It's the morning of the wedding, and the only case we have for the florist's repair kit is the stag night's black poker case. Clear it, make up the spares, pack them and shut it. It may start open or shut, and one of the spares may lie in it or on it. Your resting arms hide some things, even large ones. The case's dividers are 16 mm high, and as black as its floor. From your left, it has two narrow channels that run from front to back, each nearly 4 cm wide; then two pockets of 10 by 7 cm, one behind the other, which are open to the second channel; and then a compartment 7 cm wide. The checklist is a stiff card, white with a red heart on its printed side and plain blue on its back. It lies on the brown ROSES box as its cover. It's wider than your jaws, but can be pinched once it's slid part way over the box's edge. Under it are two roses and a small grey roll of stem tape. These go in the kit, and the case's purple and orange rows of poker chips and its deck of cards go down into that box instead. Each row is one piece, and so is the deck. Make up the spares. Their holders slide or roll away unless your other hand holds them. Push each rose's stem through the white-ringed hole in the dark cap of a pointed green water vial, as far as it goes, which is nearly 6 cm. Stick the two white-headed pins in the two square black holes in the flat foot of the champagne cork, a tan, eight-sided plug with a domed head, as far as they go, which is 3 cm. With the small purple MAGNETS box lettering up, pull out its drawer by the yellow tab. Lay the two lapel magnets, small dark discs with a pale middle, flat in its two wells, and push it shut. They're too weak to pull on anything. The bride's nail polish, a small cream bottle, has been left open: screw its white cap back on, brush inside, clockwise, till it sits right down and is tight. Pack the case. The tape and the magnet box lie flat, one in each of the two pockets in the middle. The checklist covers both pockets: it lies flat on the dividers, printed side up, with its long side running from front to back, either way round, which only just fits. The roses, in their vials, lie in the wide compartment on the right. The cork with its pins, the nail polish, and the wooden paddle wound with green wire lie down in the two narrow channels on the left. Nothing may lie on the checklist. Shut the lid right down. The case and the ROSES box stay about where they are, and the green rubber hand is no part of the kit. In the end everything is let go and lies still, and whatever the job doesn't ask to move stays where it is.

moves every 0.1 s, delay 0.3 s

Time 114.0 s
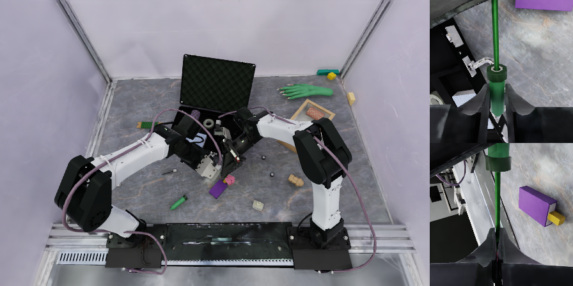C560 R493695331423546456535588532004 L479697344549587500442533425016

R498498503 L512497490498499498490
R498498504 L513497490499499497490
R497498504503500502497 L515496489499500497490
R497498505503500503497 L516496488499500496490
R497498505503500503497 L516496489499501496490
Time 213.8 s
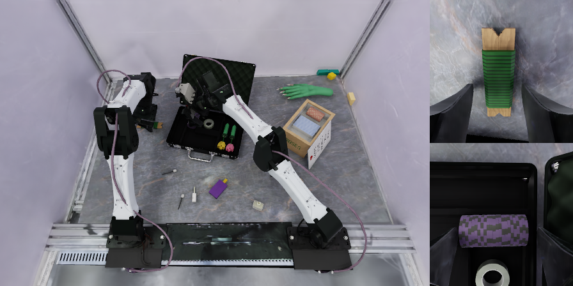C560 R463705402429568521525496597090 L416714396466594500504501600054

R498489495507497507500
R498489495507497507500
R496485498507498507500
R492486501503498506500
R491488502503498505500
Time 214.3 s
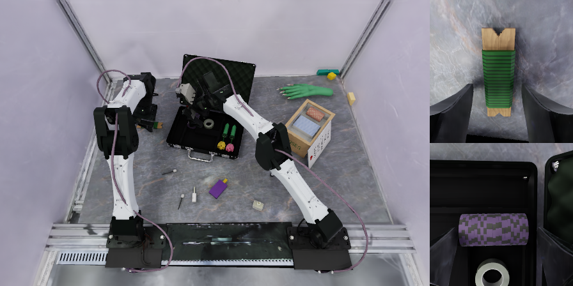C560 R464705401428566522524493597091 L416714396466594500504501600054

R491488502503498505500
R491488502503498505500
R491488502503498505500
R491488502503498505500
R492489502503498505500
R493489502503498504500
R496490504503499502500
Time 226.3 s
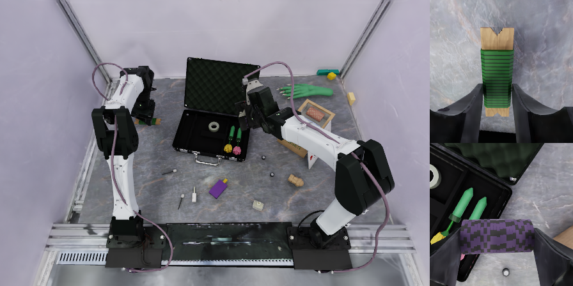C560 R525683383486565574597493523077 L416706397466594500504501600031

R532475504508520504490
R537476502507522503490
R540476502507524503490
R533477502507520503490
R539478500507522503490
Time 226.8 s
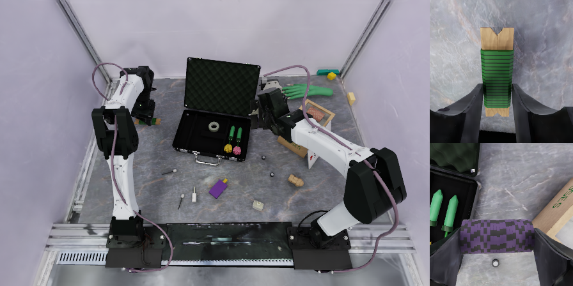C560 R538681381504565576600494500077 L416706397466594500504501600031

R541478499507524502490
R534478501507520502490
R539481500507523502490
R539483499506523502490
R534484499506521501490
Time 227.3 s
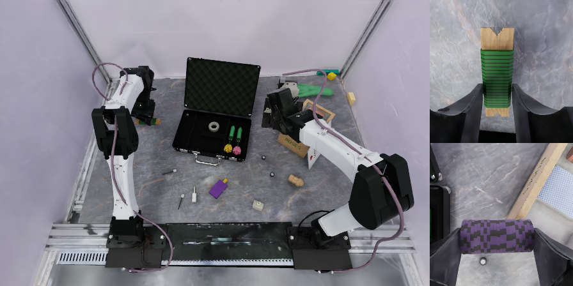C560 R551680379522565573597495475077 L416706397466594500504501600031

R532487499506520500490
R527489500507518500490
R525490501507517500490
R524490502506516500490
R519488503506513499490
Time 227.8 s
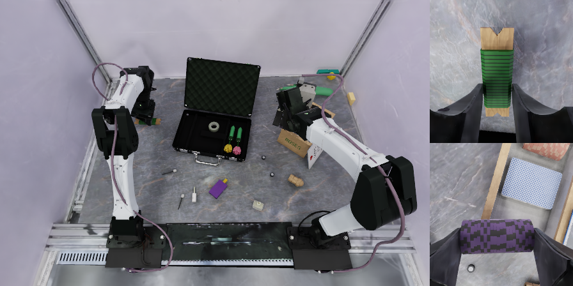C560 R562682376536566566589496455077 L416706397466594500504501600031

R516488504506511499490
R514489504506510499490
R515491504505510499490
R516492504504510498490
R516493504504510498490
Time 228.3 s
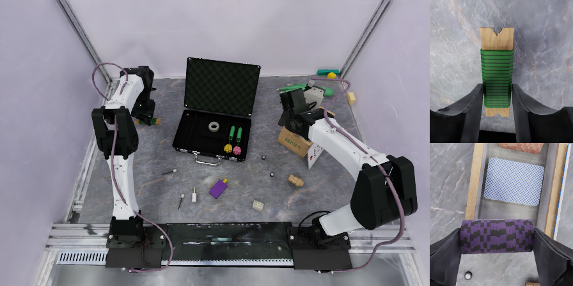C560 R567683375543566562583498445077 L416706397466594500504501600031

R515493504504509497490
R512493505504507497490
R509493505503506497490
R508493506503505497490
R507492506503504497490
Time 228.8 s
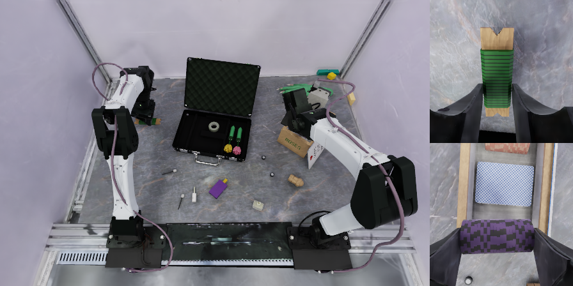C560 R570683374547565559579499439077 L416706397466594500504501600031

R507492507503504497490
R507492507503504497490
R506492507503503497490
R503491507503502498490
R501490506503501499490
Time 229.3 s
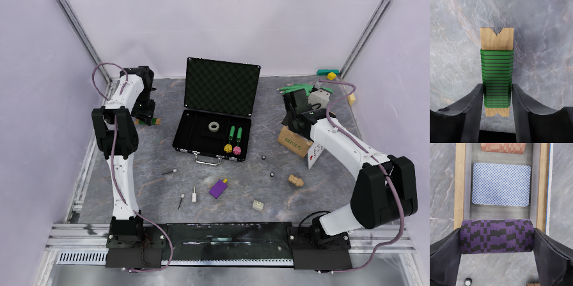C560 R571683374549565558578498437077 L416706397466594500504501600031

R499491506503500500490
R499494504
R499498502
hold
hold
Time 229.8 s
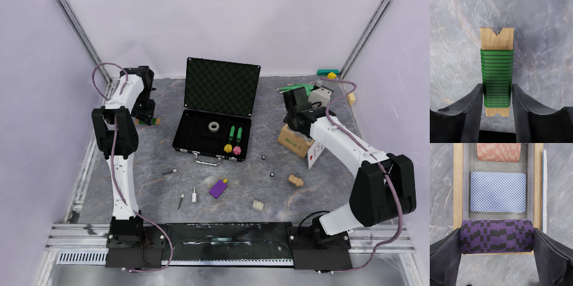C560 R572682375552562559576498435077 L416706397466594500504501600031

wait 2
R499508501 L505498499500505500490
R499517500 L509495498500510500490
R500528500 L517491496500518500490
R501540497499500501490 L524488494499524500490
R501541495 L528486494499528500490
R500534496 L528487495500530500490
R499521498 L527490494499531500490
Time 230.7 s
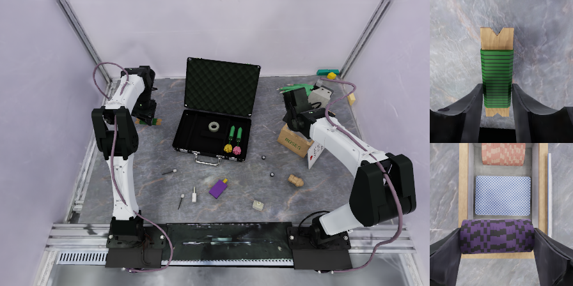C560 R572685377551561560576500435077 L419704396466594504515501599031

R498513498 L526493493499531500490
R499511496 L527495495499531499490
R500512494 L529499495499531499490
R500513493 L530501496499532499490
R500513492497499500490 L530503496499532499490
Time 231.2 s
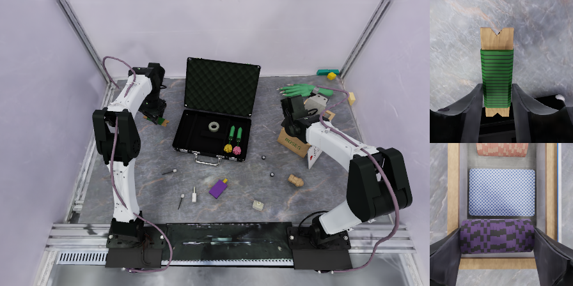C560 R573690377551561560576501435077 L429699393469594515548502588031

R500511493497499500490 L530503496500532499490
R499507496 L530502497500532498490
R498502499 L531501497501532498490
R498501500 L531501498501532498490
R498501500 L531502498501532498490
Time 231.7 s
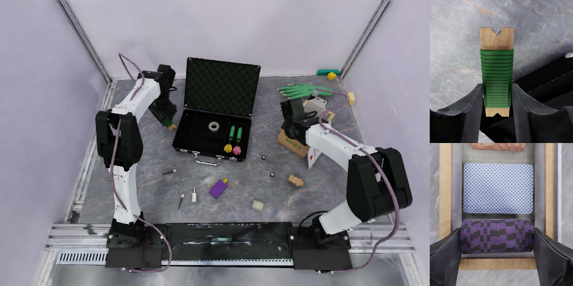C560 R573693375552562559576499435077 L439699391476594523576503565031

L530502498501532498490
L529503498501532498490
L528502497501532498490
L528501498501532498490
L528501498501531498490
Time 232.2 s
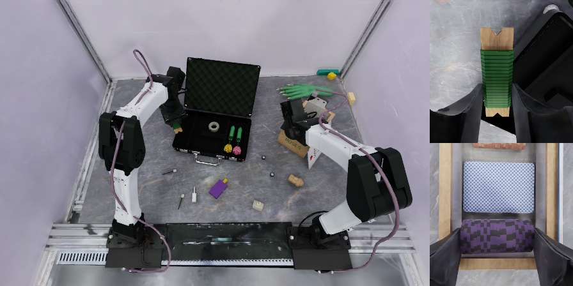C560 R573693375551562559576499435077 L448699389487595529594502535031

L522501499501524498490
L519502499501522498490
L517502499501519498490
L516502499501518498490
L517502499501517498490
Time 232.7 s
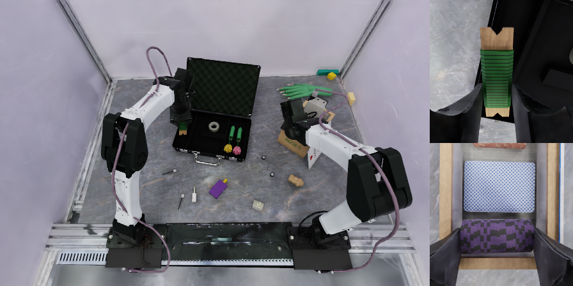C560 R573693375551562559576500435077 L456698388497595531600502504031

L518502499501516497490
L517501499501516497490
L516502499501515497490
L513502500501512497490
L511502500501508497490
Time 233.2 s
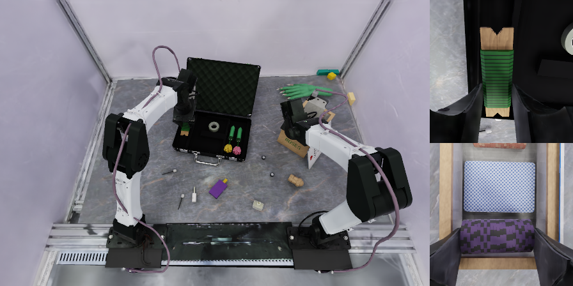C560 R573693375551562559576500435077 L459699387502595531599502487031

L509502501501505498490
L508502501501504498490
L507502501501503498490
L507502501501503497490
L506502501501503498490
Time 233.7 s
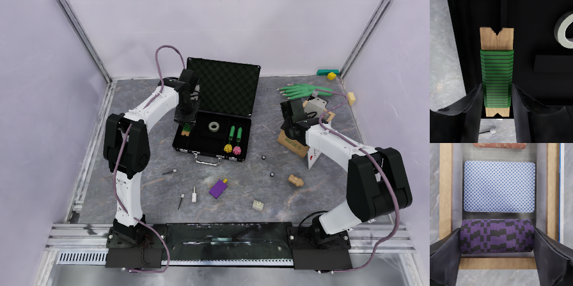C560 R573693375551562559576500435077 L461699387504595531598502480031

L504501501
L503500501
L502499501
hold
hold
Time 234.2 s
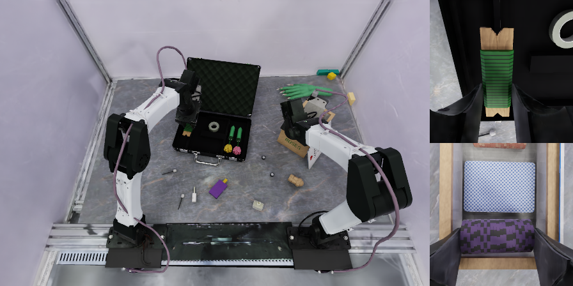C560 R573693375551562559576500435077 L462699387507595531597501477031

hold
R500500500500500500514 L502501495500498500490
R500500500500500500506 L505502490
R500496500500500500505 L505508491
R499492500 L504512495
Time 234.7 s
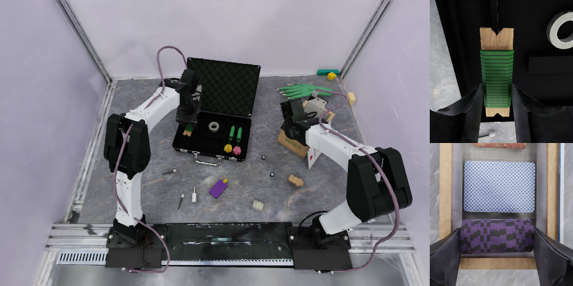C560 R573693375551563559576500435077 L463699387507595532597501477031

R499485499 L502516501500496499490
R499479499 L499517503500496499490
R499476499 L499517503500496499490
R500477498 L499517503500496499490
R500482496 L498515502499496500490
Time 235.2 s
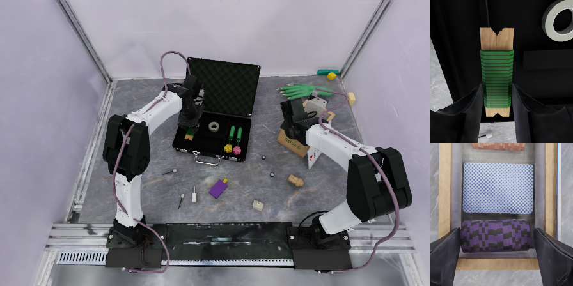C560 R573692376551562559576499435082 L464702384508595531597500475031

R500486495 L498513503499496500490
R500487495 L498512503499496500490
R501485496 L498513502499496500490
R500483496 L497515501498496500490
R500484497 L497515500498496501490
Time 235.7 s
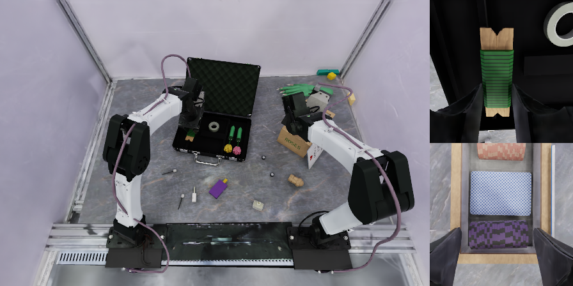C560 R573687376551562559576500435082 L465704385508594533597500475031

R500487496 L497513500498496501490
R501491496 L497512500498496501490
R500493496 L497512500497496501490
R500493496 L497512499497496500490
R500493497 L497512499497496500490
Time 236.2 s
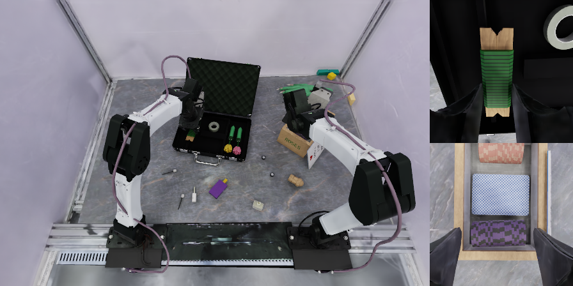C560 R573684376551562559576500435082 L465705385509594533597500475031

R500493497 L497511499497497501490
R499493498 L497511499497498501490
R499495499 L498510499
L498507500
L499502500
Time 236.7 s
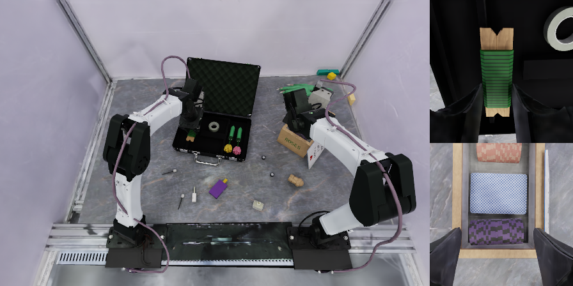C560 R573682376551562559576499435082 L465706385508594532597499477031

R499502499
R499502500
hold
R495501501499495500500 L500500500
R490501501499490499500 L500498500
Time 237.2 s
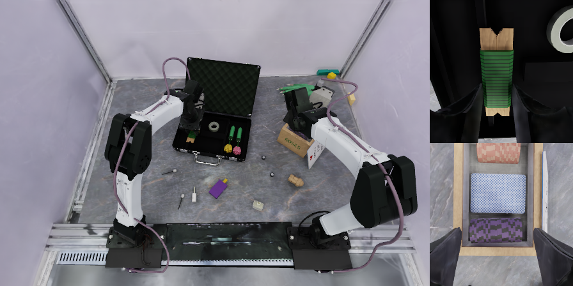C560 R573682375551562559576499435082 L465708384508595531597499477031

R483501501498483499500 L503496499500499500490
R479501501498477499500 L506495499
R475504500497472499500 L508495499500498500490
R472506499496470498500 L508495499
R471507500496468498500 L507497499
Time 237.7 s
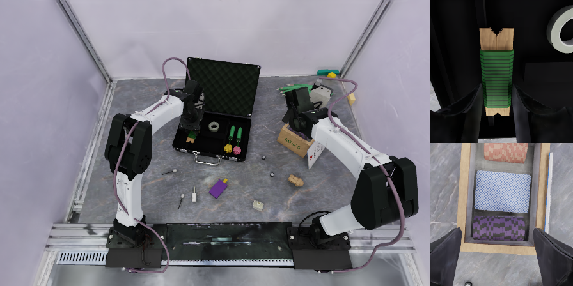C560 R570680376545563563582499443082 L465708384508595531598499478031

R470507501497468498500 L506499499
R470507501497467498500 L506500498
R469506501497467498500 L506502498
R469505501497467498500 L506502498
R469506500497467498500 L506502498
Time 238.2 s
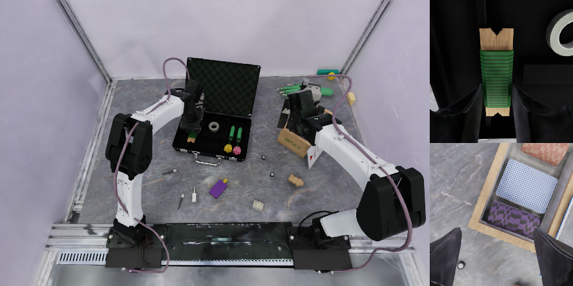C560 R562681375522566571596496473082 L465708385507595532598499481031

R469505500498467499500 L506502498
R469504500498466499500 L506502498
R469503501499466500500 L505502499
R470502502499467500500 L504501499
R470501503499467500500 L503501499
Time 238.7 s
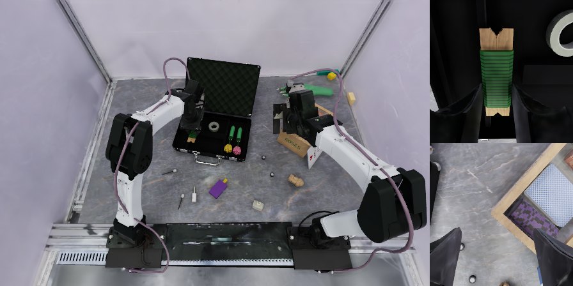C560 R553682375497570571599494509082 L466708385506594532598500481031

R469500504498467500500 L503501499
R470505503497467499500 L503501499
R472510500496467499500 L503501499
R474519498495467499500 L503501499
R475523497495467499500 L503501499
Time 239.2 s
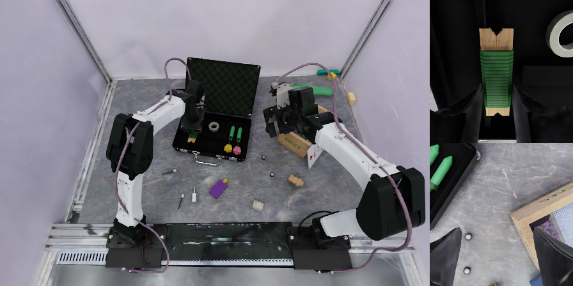C560 R543680375473571564589494544082 L466708385505594532598501481031

R475527498496467499500 L503501499
R475529497496467500500 L503501499
R475528498497467501500 L503501499
R475526498497468501500 L503501499
R480520498498475502500 L503501499
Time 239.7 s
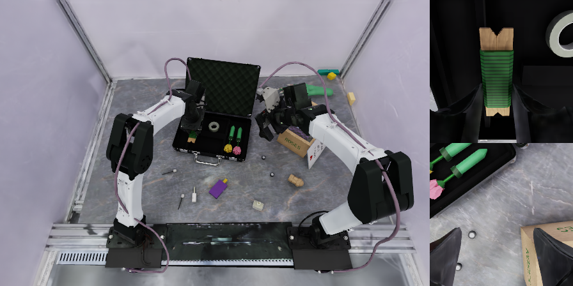C560 R535687374455576547568496573082 L466708385505594532598501481031

R482517497498478502500 L503501499
R483516495498480502500
R483516496497481502500 L499497501
R485517495496483502500 L499497501
R488515494496487502500 L499497501
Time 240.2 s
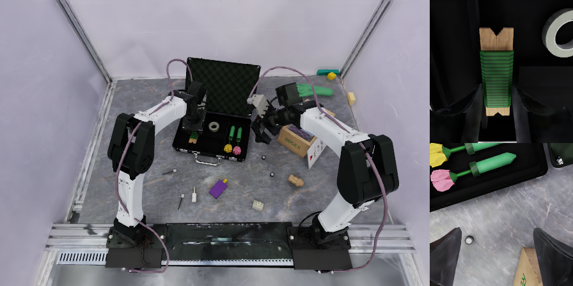C560 R530693374445577531546497589082 L467709384506595532598501480031

R488513493496487502500 L499497501
R488513494497488502500 L499497501
R486513495497487503500 L499497501
R486515493496487502500 L499497500
R487513492496489503500 L500497500
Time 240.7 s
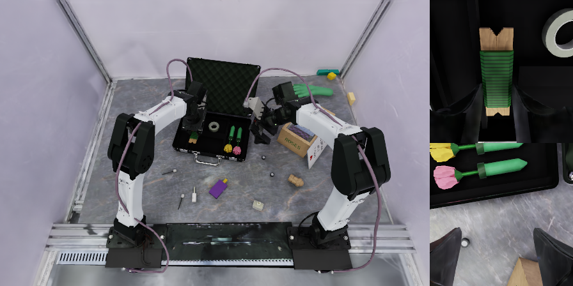C560 R528696375442578523534497594082 L467709384506595532598501480031

R489510492496492503500 L501498500
R490508492496494503500 L501498500
R490508493496495503500 L500498500
R491508494496496503500 L500497500
R491508494496496503500 L500498500
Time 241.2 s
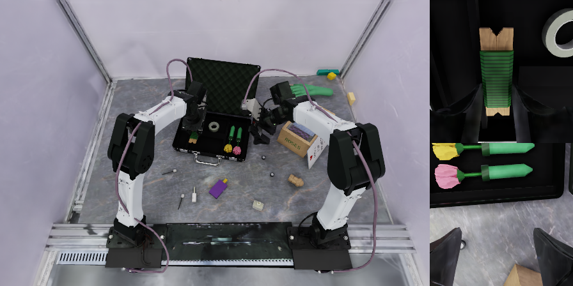C560 R527698375441578519527498596082 L467709384506595532598501480031

R492508494497496502500 L501498500
R494504496498497502500 L501498500
R497501498 L501498500
L500498500
L500498500
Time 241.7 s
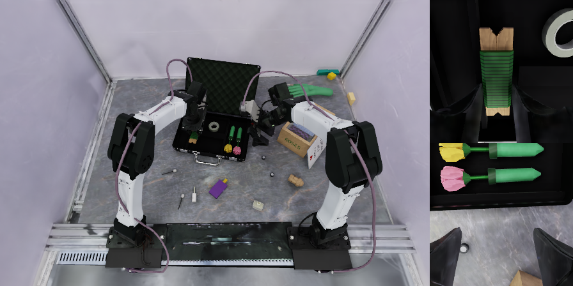C560 R525700373439578514524501597082 L467709384506595532598501480031

L500498500
L501498500
R501507500 L501498500
R501514499 L501498500
R500525498 L501499500
R500536497500501499500 L502499500
R501536495 L502499500500499500514
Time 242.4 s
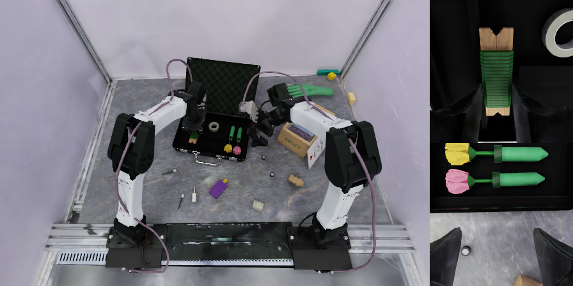C560 R524700373438577514523501597082 L467709384506595532598501480032

R500529497 L501499500500499500510
R499516500 L500493500500499500509
R499509501 L498487501
R499507500 L497472501
R498508498 L496458502501499502500
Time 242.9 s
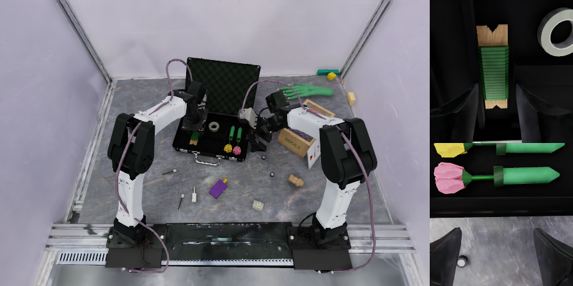C560 R524709372438577513523502597082 L468709384508595531598498480041

R498508496 L496454502502499503500
R495509497 L494454499501499503500
R493508498499502498500 L492458495500499504500
R494508499499503498500 L492466494500499504500
R494506502499503498500 L492476494500499504500
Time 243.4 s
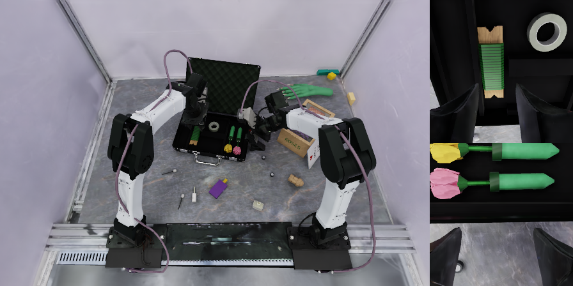C560 R523709373437577514522500598082 L469699386509594532598497480041

R492504505499503499500 L492486494500499504500
R489503507500503499500 L493489495501499503500
R486501509 L494489498502499503500
R484499510501503500500 L495488500503499502500
R484498512502503500500 L495488500503499502500
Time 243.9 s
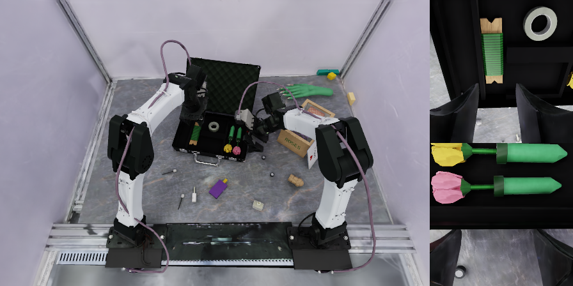C560 R522711373438578512521502598082 L469693385508595529598498480041

R486498511502503500500 L495488500503499502500
R487497511503502500500 L496489501503499502500
R487497511503502501500 L497489501503499501500
R487497511503502501500 L498490502503499501500
R487497511503502501500 L499493502
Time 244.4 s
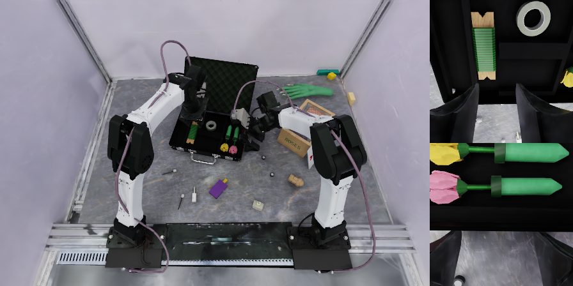C560 R518712374439579511522503597082 L468693384507596529598498480041

R487496510503502501500 L500497502
R488496509503502501500
R490496508503502501500 L501503500
R491496508503502501500 L501503500
R492496508503502501500 L501503500
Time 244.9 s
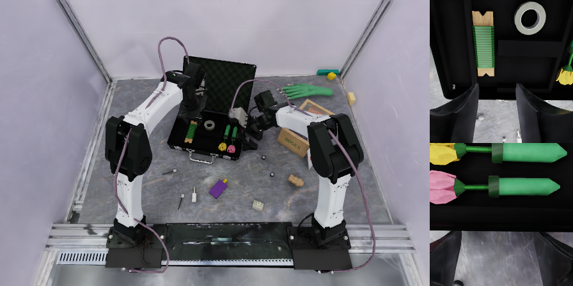C560 R517712375439579511522504597082 L467689384506595532598500481041

R492496508503502501500 L501503500
R492497507503501501500 L501503500
R494497507503501502500 L501503500
R497498506503501502500 L500503500
R499498505 L500503500
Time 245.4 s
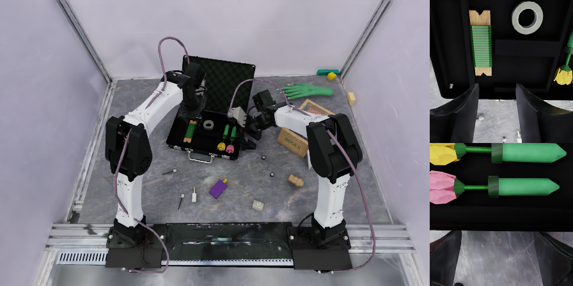C560 R515712375440579512523503597082 L467689384506595532598500481041

R500499504 L500503500
L500503500
L500503500
R502501499 L500502500
R502501498 L500502500
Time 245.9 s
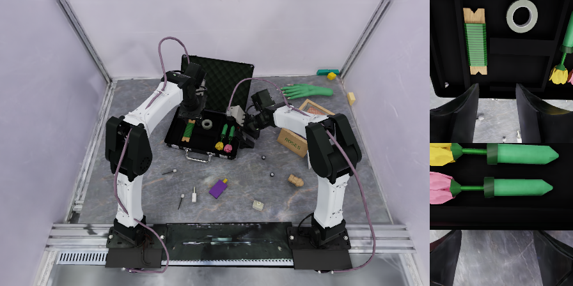C560 R514711377439578514524501597082 L467689384506595532598500481041

R502501498 L500502500
R502501498 L500502500
R502501498 L500502500
R502501498 L500502500
R502501498 L500502500
R502501498 L500502500
R502501498
R501501498 L500502500
R501501497 L500502500
R501501497 L500502500
R501501497
R501500497
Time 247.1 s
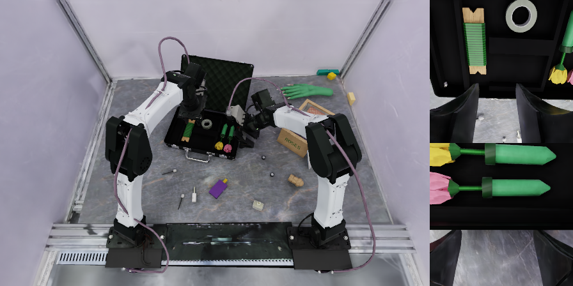C560 R514711378438577515524500597082 L467689384506595532598500481041

R501500497
R505494495 L500500499500499496520
R508489493 L499498499499498492520
R508474490499498499500 L498494498499497485514
R507459487500496498500 L498489496499495479500
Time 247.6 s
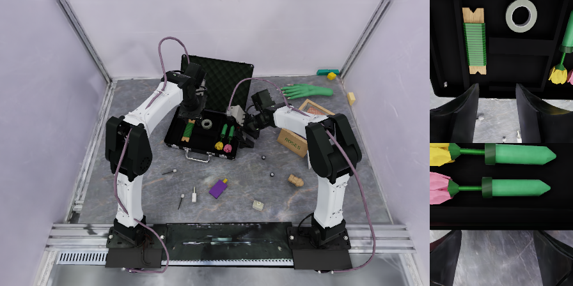C560 R514711378438577515524500597082 L467689384506595532598500481046

R507458489501496498500 L497485497500495480500
R496458485502490497500 L500475498503495477500
R487464477502483495500 L504469500504495473500
R480474466502477493476 L504470497503494470500
R475480457502472492476 L504470497503494468500
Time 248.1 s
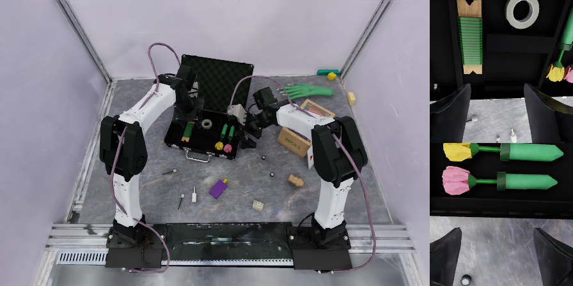C560 R515703374438577512521502598082 L465692384519594528598484487060

R475485453502470492483 L503470498503494468500
R478485456503470493500 L506469498503495467500
R482487458503471493500 L507467498503495467500
R484490458503470494500 L507467497503495466500
R485493456503470494500 L506466497504495466500
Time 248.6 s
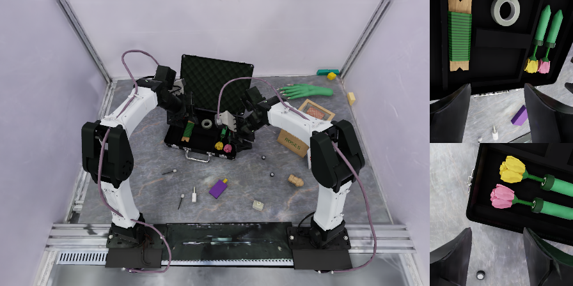C560 R505699361442581494492501600058 L464687382544584530589454498060

R487496456503470494500 L506465497504495466500
R488499456503470494500 L506463498505496466500
R490501456503469494500 L505462498506496466500
R493505458502470494500 L504462497506496467500
R496508461502472494500 L503462497506497469500
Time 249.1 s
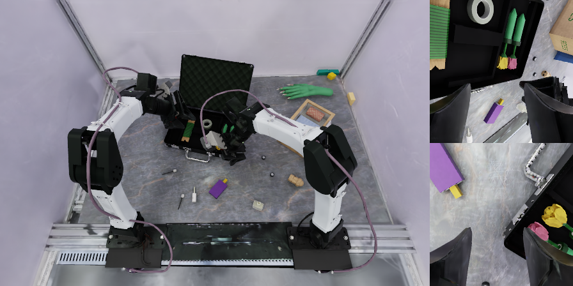C560 R497699344451584477458501591058 L463684381567566535568427509060

R500509470501478494500 L504463498507498474500
R503511475501481494500 L503463498507498475500
R506514478500483493500 L502464497507498476500
R508515480500485493500 L500466496507499478500
R510513484499489492500 L498465496507498476500
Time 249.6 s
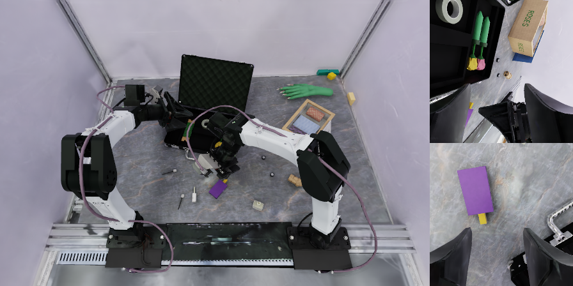C560 R491700331459585466433497574058 L464679381580543542541410515060

R512511489499493492500 L497463495507498475500
R513510492499496492500 L498466494507498479500
R513509494499497492500 L497465494508499480500
R513509493499497492500 L497466495508498480500
R513509494499497492500 L496471493507498480500
